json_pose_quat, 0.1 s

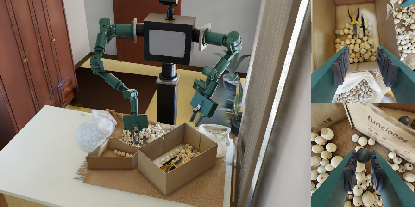R 516 -77 88, 43 16 -89, 41 -91 3, 21. L 465 265 263, 34 -32 -88, -68 -73 1, 40. Camera 1853 384 1335, -80 -20 -56, -24 97 0
{"right": {"position": [0.516, -0.077, 0.088], "rotation": [0.035, -0.949, -0.207, -0.235], "gripper": 0.021}, "left": {"position": [0.465, 0.265, 0.263], "rotation": [0.092, 0.904, -0.353, 0.224], "gripper": 0.040}}

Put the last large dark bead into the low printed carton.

{"right": {"position": [0.525, -0.091, 0.127], "rotation": [0.033, -0.949, -0.205, -0.238], "gripper": 0.000}, "left": {"position": [0.464, 0.265, 0.261], "rotation": [0.091, 0.904, -0.354, 0.220]}}
